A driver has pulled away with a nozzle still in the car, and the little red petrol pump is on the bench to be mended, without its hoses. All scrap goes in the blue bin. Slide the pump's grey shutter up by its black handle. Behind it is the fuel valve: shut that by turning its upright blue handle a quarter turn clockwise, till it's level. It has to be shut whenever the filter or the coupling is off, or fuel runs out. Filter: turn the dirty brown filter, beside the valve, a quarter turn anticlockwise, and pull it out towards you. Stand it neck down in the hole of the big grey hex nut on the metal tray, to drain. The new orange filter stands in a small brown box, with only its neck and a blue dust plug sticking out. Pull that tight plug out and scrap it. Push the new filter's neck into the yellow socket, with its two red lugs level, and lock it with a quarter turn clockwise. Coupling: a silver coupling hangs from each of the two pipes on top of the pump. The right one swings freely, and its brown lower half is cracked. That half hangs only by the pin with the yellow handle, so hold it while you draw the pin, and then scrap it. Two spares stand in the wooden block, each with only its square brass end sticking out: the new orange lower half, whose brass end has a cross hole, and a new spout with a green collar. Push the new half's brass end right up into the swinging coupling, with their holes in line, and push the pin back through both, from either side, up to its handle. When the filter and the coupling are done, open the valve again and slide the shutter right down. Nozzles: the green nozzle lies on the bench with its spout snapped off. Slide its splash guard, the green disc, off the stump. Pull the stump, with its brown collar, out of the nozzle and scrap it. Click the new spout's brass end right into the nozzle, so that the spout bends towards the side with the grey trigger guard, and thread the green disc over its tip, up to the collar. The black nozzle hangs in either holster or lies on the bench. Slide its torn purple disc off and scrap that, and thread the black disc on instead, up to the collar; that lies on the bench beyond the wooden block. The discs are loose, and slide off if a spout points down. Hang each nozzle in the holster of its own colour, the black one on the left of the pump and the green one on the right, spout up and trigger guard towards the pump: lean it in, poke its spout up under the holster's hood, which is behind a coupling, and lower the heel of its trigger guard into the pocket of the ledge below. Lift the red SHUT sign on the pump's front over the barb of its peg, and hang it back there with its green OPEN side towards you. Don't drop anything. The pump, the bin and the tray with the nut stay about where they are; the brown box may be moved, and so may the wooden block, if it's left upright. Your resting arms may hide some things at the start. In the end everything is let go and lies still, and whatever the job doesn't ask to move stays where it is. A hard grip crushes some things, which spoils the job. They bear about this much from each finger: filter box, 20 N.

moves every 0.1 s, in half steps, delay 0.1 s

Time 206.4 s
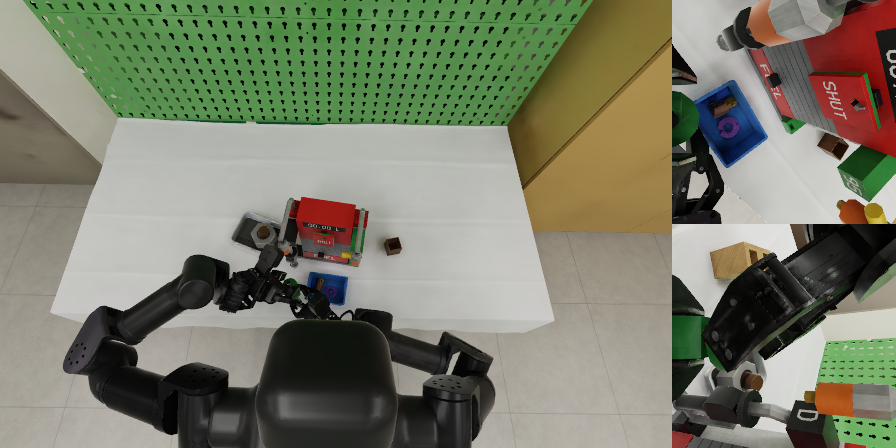C565 R471762315430534562568507573028e593743255 L473751318551579532572480433044e377708261

L500500500500500500460
L500500500500500500460
L500500500500500500460
hold
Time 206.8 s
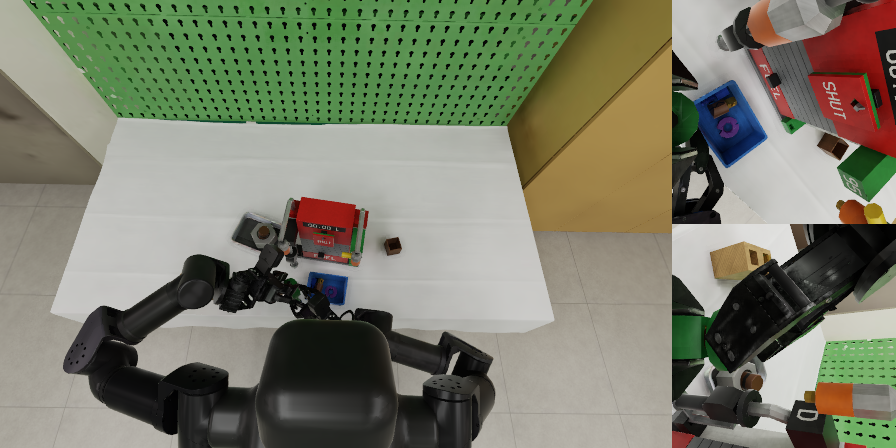C565 R471762315430534562568507573028e593743255 L473751318551579532572480433044e377708261

hold
L498482504
L496464506
L493456514
L489458515
L493476512
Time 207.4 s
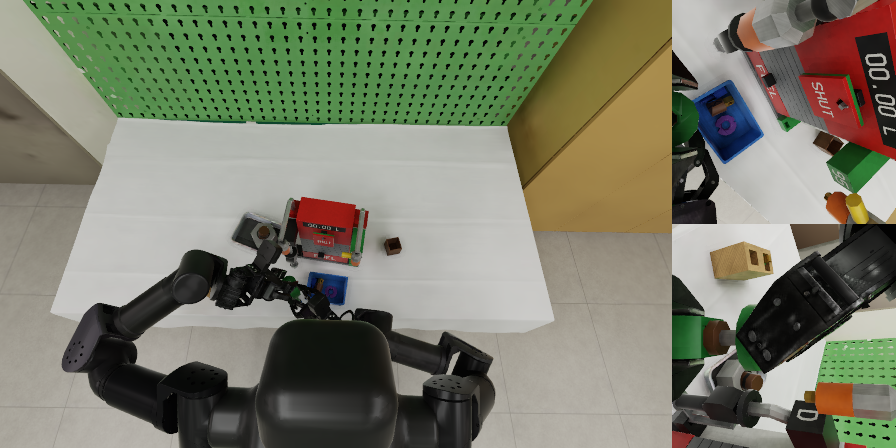C565 R471762315430534562568507573028e593743255 L472744319552579532572480433044e377706263

L496492508
hold
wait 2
R530500500
R560500499
